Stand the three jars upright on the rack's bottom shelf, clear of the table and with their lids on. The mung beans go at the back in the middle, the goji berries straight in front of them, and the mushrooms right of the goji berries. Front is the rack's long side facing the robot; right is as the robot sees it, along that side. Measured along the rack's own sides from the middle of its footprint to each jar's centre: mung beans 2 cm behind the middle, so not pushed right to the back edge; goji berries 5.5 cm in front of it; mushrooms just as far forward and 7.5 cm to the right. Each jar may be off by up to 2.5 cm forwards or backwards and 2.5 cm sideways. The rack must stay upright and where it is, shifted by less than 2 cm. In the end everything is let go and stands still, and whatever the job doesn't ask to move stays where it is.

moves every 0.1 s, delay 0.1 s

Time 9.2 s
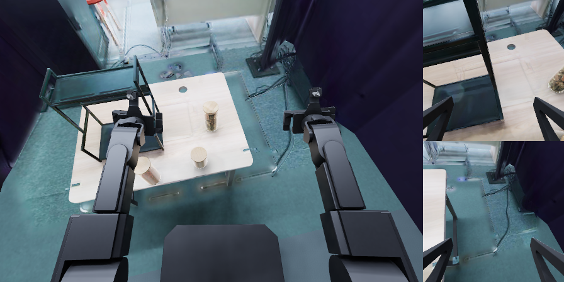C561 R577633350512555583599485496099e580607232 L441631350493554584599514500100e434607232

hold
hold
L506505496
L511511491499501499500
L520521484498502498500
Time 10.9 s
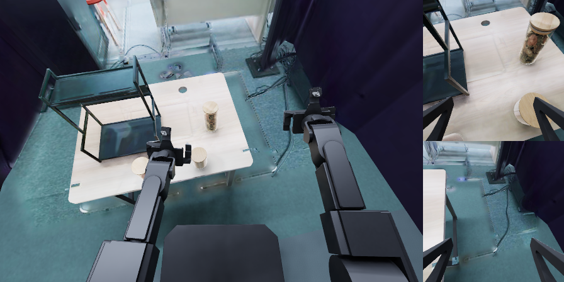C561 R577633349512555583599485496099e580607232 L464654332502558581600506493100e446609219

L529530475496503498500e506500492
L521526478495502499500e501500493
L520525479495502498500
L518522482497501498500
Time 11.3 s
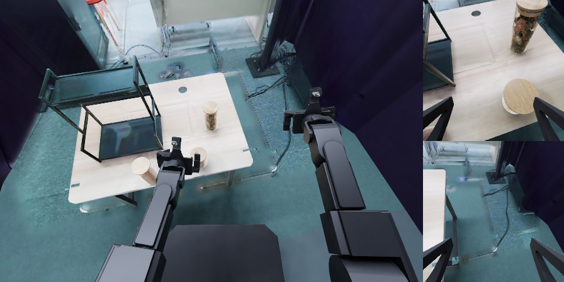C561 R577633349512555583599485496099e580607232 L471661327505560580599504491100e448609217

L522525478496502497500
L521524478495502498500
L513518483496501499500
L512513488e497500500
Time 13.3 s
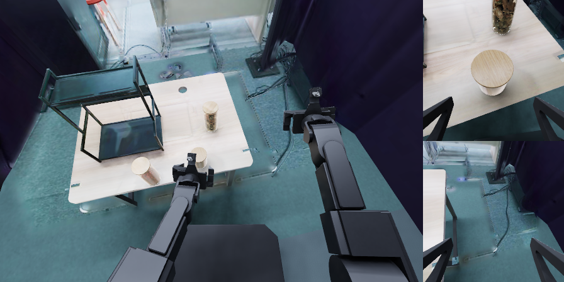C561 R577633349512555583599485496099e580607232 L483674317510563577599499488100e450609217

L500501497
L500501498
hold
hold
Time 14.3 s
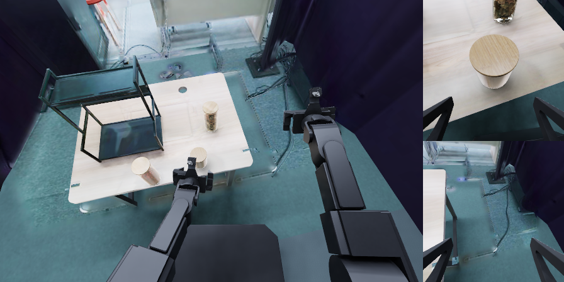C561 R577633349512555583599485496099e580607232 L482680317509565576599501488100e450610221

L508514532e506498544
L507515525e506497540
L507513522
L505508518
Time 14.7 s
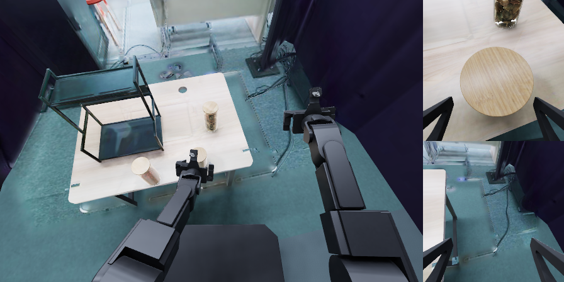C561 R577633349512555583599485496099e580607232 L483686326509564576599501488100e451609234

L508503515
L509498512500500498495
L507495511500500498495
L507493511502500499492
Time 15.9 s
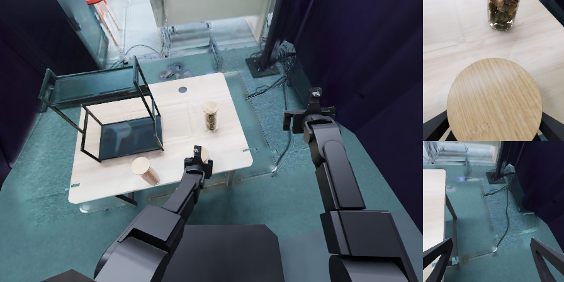C561 R577633349512555583599485496099e580607232 L487688331511564576599499487065e453608242

L496500502500499500460
L496500501500499500460
L495496501
L495491500
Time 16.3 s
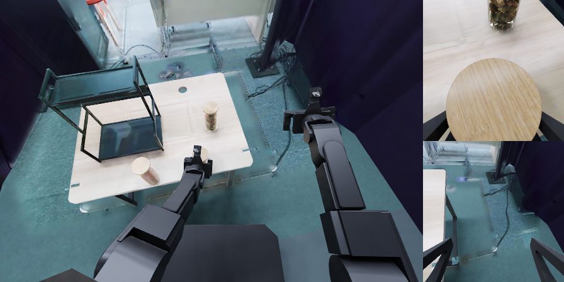C561 R577633349512555583599485496099e580607232 L486688331510564576599499487065e452608242

L489479499
L488465501502499500490
L482454503503497499490
L478446509504496498490
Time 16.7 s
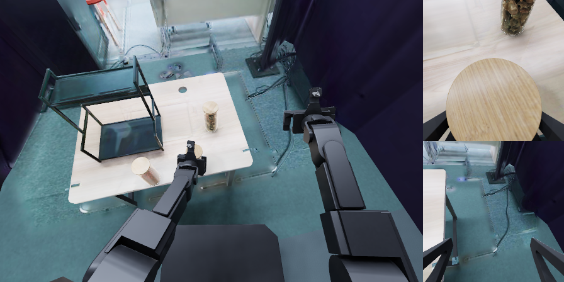C561 R577633349512555583599485496099e580607232 L479682331507568573599500489065e447608238

L472441515506495498490
L467442516505494498490
L467449511504494498490
L468454508504495499490
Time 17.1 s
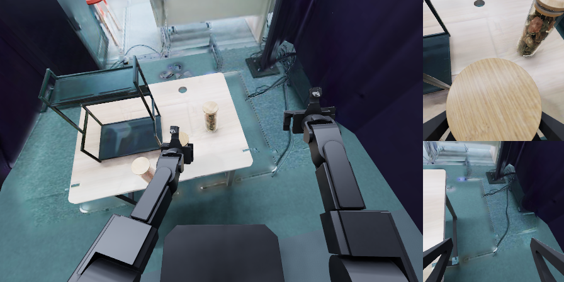C561 R577633349512555583599485496099e580607232 L467663337503567575600500496065e439608233

L476466504503496499490
L483474502503497499490
L494487498
L500494497
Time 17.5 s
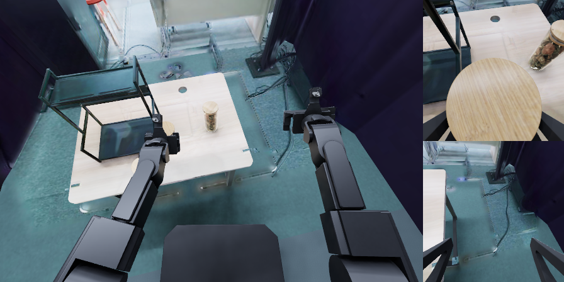C561 R577633349512555583599485496099e580607232 L457652340498565576600501501065e434607231

L502498495
L502498495
L502499495
L502499495
L502499497
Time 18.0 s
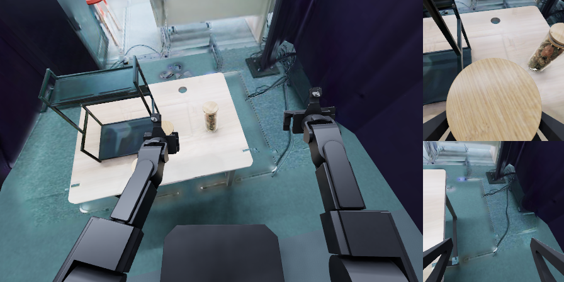C561 R577633349512555583599485496099e580607232 L457651339499565576600500501065e433607231

L501498499
L501497500
hold
hold
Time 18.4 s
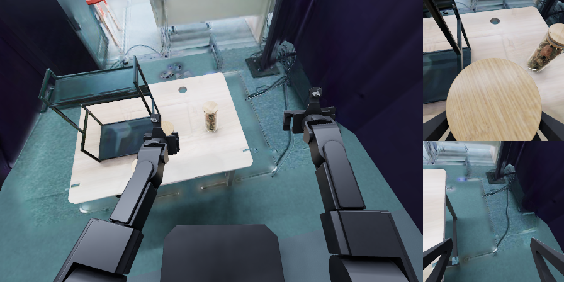C561 R577633349512555583599485496099e580607232 L457651339499564577600500501065e433607230

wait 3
L493495502500498500490
L486490503
L475484505501496500490
L465481506501494501490
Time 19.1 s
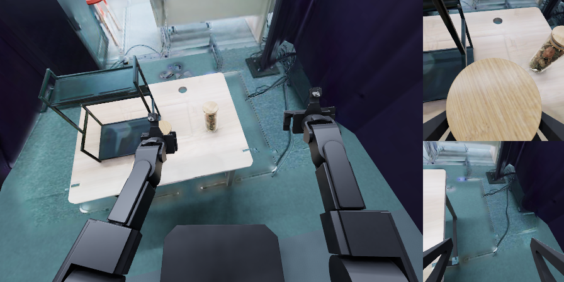C561 R577633349512555583599485496099e580607232 L454649339498565576600499504065e432606230

L467482506501494501490
L467488507501494501490
L466492507501494500490
L464496506500494501490
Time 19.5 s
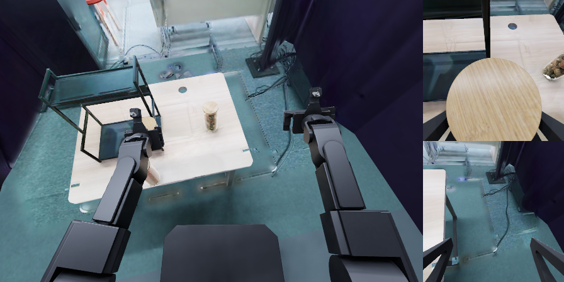C561 R577633349512555583599485496099e580607232 L442645340491565576599498513065e428605229

L462504508500494502490
L464512510500495501490
L462516512499495501490
L473508510499496501490
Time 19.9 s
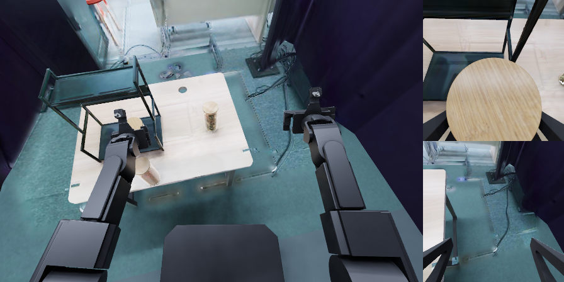C561 R577633349512555583599485496099e580607232 L429647341486564575598498520065e425604230

L476510513500497501490
L477514519501498501490
L468520520499497501490
L474513513499497501490
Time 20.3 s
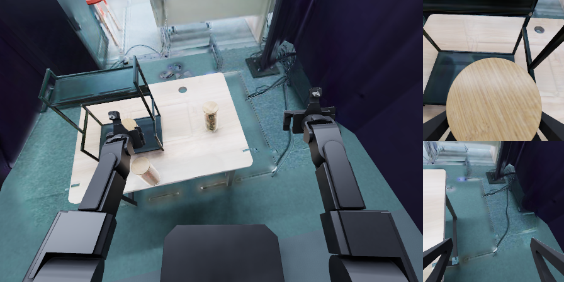C561 R577633349512555583599485496099e580607232 L421653344483564575597498523065e423603234

L476514514498498501490
L480518521
L476516525500498501490
L474518523
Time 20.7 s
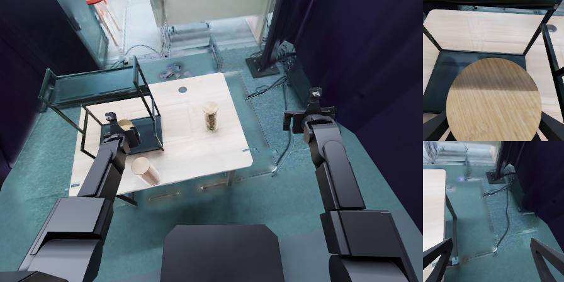C561 R577633349512555583599485496099e580607232 L414661349482564575597498525065e422601242

L478524522
L484517516
L486514513497500501490
L487516515
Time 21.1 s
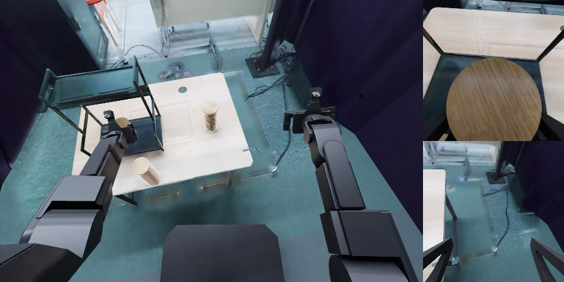C561 R577633349512555583599485496099e580607232 L408668356481564575597498526065e421597255

L485515518
L486512516
L491511510497501501490
L493509505496501501490
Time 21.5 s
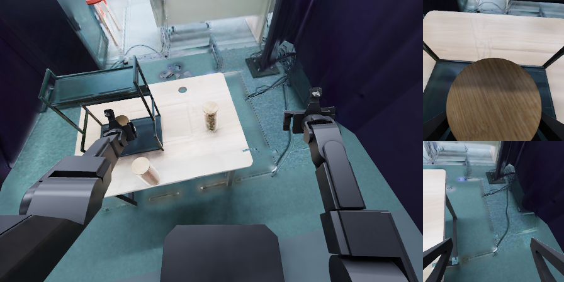C561 R577633349512555583599485496099e580607232 L404672363482562577597498525065e421590269

L495509499495500501490
L497504504498501501490
L498504506
R499497501 L499503508
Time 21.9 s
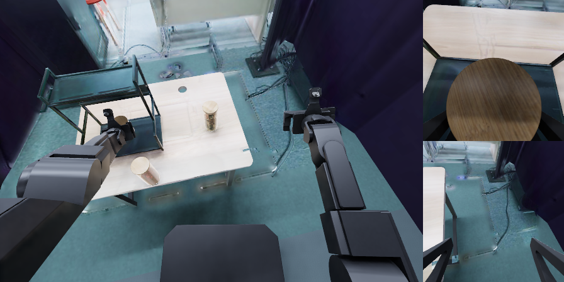C561 R577633349512556582599485496099e580607232 L402674362481565574597498526065e421586276

R499498501 L499503508
L497498513
L497498513
L496501510
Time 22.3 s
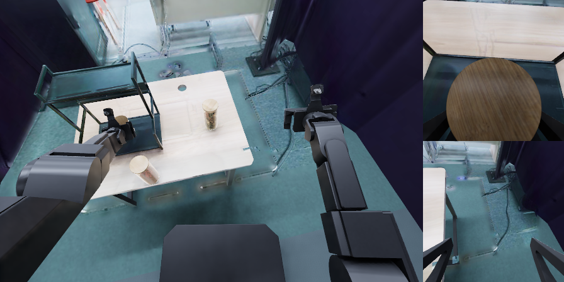C562 R578628346511555583599485497099e583606229 L404672358481565573596498527065e423583272

L495501508
L494503505
L495503506
R501497501 L495502507500501501490
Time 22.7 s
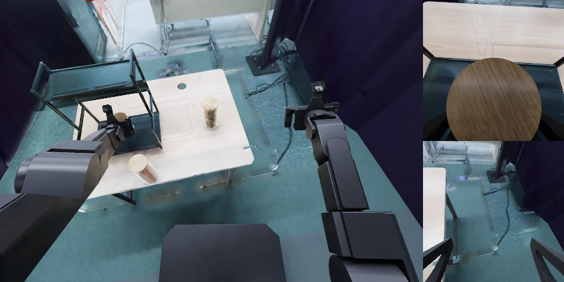C561 R571627351509556583599485499099e579607234 L397671362480565573596499528065e418583275

R502497501 L497504506
R502499501 L496502505
R502501500 L496502505
L496502504
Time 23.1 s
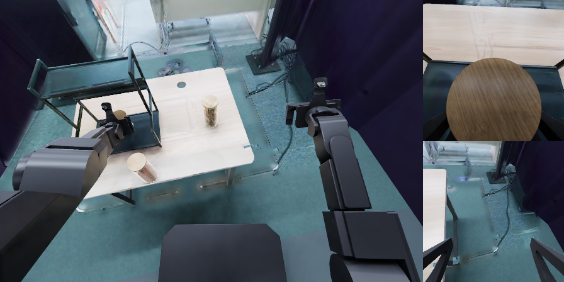C562 R572624348510555583599485497099e578607231 L398669364482564574597499525065e418582276

R501498500 L497505504
L497503506
L497503506
R501502500 L496504507e497509500
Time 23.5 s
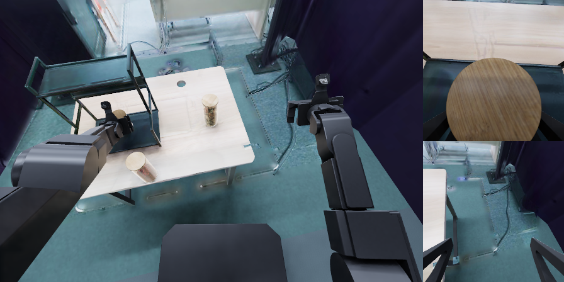C562 R574621349510555583599485498099e581607233 L398670364481565573596499526065e419581278

R501502499 L495502507
L496501507
R500503500 L496502506
R500502500 L498501506
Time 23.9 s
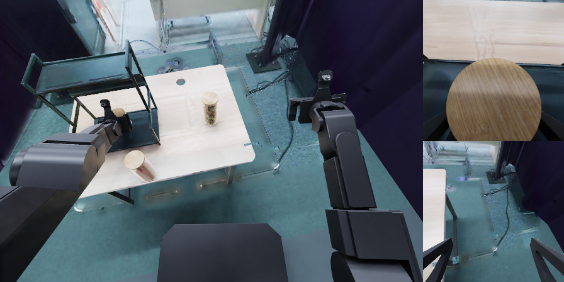C562 R578614346511555583599485497099e583603231 L402664364482566573597500524065e422576277

L498498506
L498495506e498502499
L499499502e498505495
L499498502503493492490
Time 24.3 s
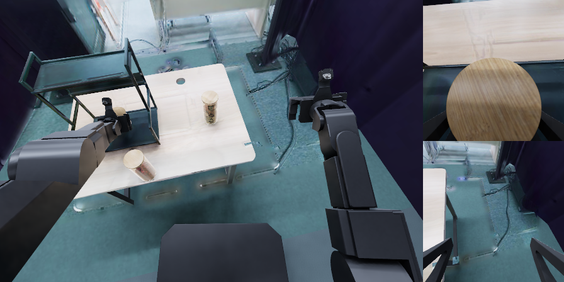C562 R578613347511555583599485497099e583603231 L401663365482565573598503521065e422576278

L501499502
L499498503
L499498502
hold
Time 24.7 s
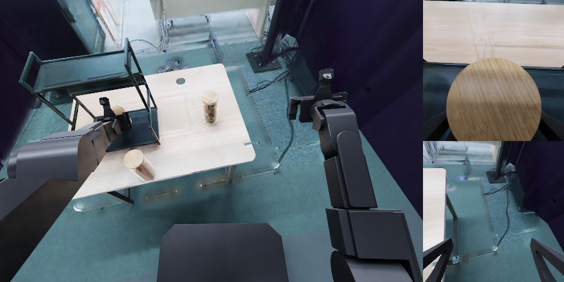C562 R578613346511555583599485497099e583603231 L402662366482565574597499524065e422576277

hold
hold
hold
hold
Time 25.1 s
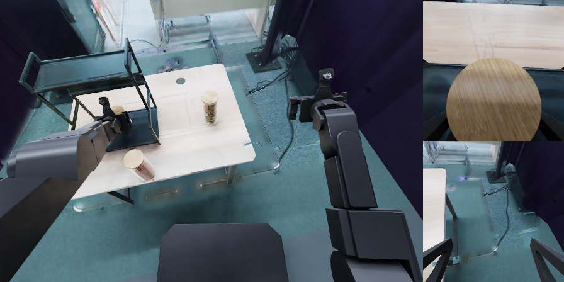C562 R578613346511555583599485497099e583603231 L401662366482565574597499524065e422576277

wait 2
L500505500
L501507500
L501509499
L501511499
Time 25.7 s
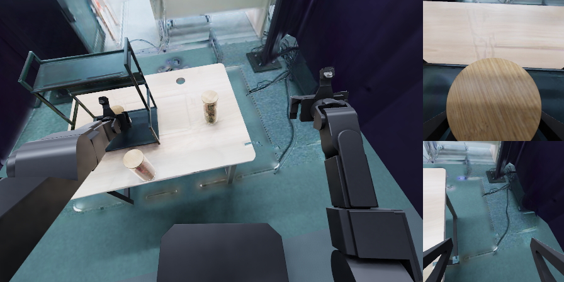C562 R573616347512556582599485495099e577606232 L397666370484565574597499522065e416580281

L501511499
L501509499500500501536
L501506499500500501536
L502504499500500500531
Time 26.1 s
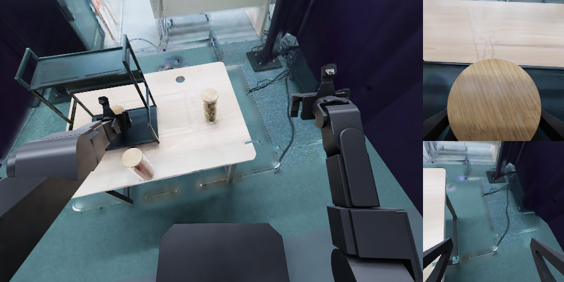C562 R573616351511555583599485497099e579608236 L396667370482564575597499524079e417581281

L503504498499501500510
L503505497
L502505498
L502505498
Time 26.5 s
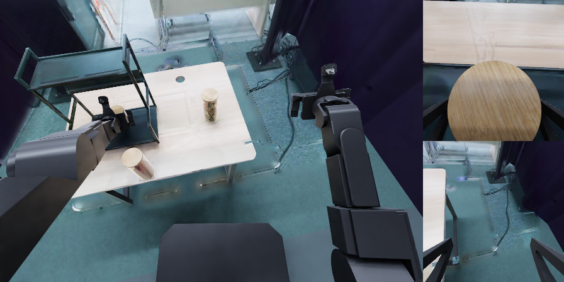C562 R573615351511555583599485497099e579608236 L396667371482564575597500524099e417581282

L502503497
L502502497
R500502499 L501501496
R500502499 L502501495
L502499491
R500502499 L503498488e505536455
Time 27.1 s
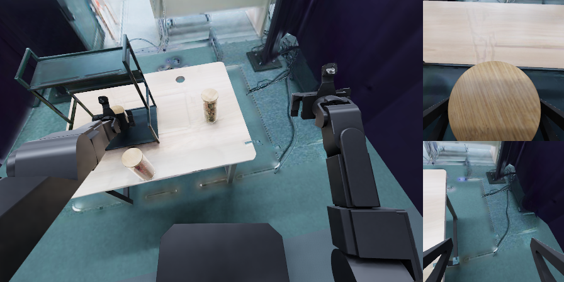C562 R573614351511555583599485497099e579608236 L396667370482565574597500524099e418583280

R500503499 L502493486504500500500
R500504499 L506492488
R500503499 L507486490503499500500
L506484488
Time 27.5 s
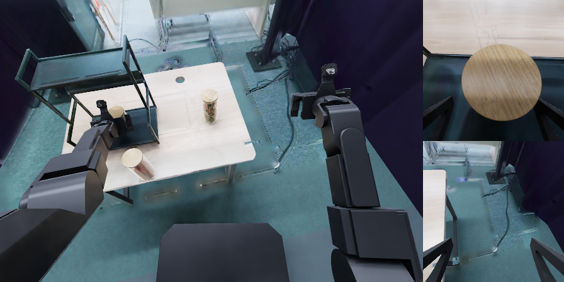C562 R573613347512555583599485495099e577606232 L396664364483566573598501522099e417592264

L509483482503500499500
L508483476
L510477471e502517452
L514471469e504515451
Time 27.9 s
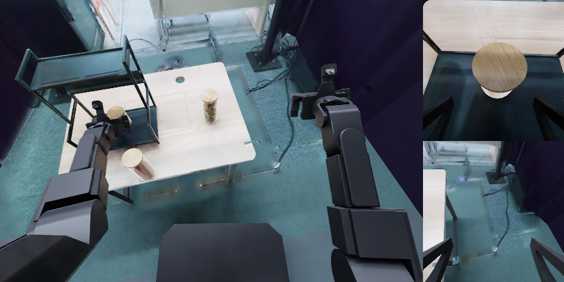C562 R573613347512555583599485495099e577606232 L397658357482566573597500524099e419599251

L526466470502503501500
L535463472503503500500
L541467481504504499500
L537474486503504499500
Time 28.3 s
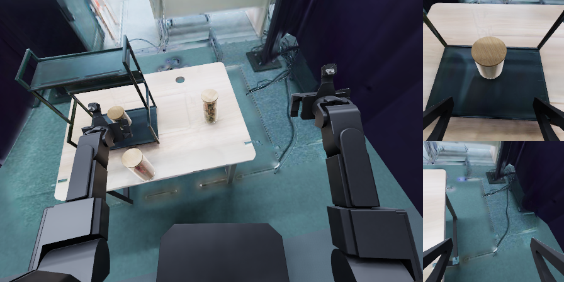C562 R573613347512555583599485495099e577606232 L406647346483566574598500522099e422604235

L535478489502505500500
L526488491501504500500
L528493493500504500500
L533493493499506500500
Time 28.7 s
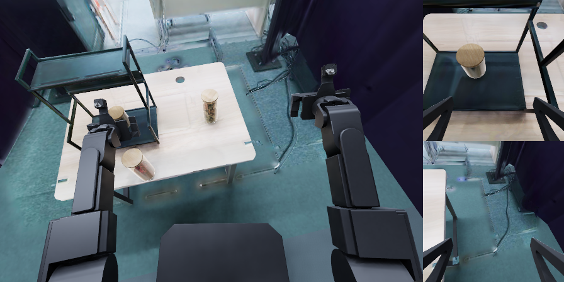C562 R573613347512555583599485495099e577606232 L416639344486564576598500517099e426606230

L543490494500508499500
L530495494500505499500
L529497497500506499500
L534497498499508500500
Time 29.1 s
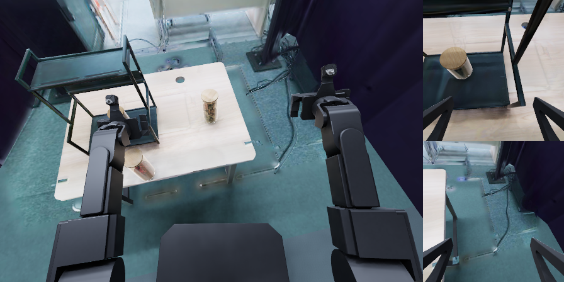C562 R573614347512555583599485495099e577606232 L427635344492563577599500511099e430607229

L543495500499509500500
L532496500500506499500
L530497504500507499500
L533497507500509499500
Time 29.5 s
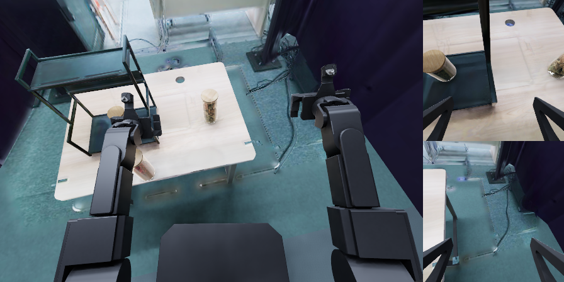C562 R573614347512555583599485495099e577606232 L438634344499565576600500501099e432607230

L541496511500510499500
L529495509501506499500
L529499509500507499500
L532505509499509500500
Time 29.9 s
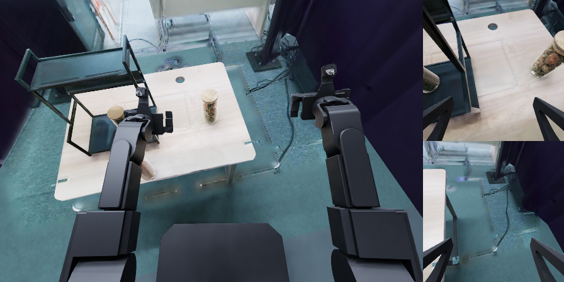C562 R573614347512555583599485495099e577606232 L449632347507564577600500491099e434607234

L540503515500510500500
L528500511500507499500
L528503510499507499500
L531507511499509499500
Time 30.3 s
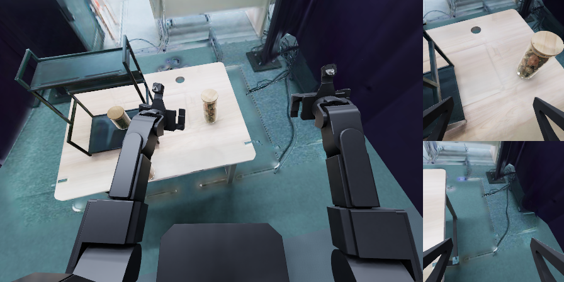C562 R573614347512555583599485495099e577606232 L460633351515564576598500480099e436607240

L540507515499511499500
L528504510499506499500
L526506509499506499500
L528508510499508500500
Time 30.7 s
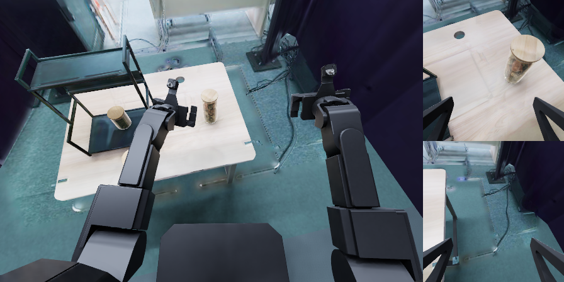C562 R573614347512555583599485495099e577606232 L471634356523564573595500470099e438606247

L529507512499509500500
L526504511500507500500
L517505505499504500500
L516506502498504500500
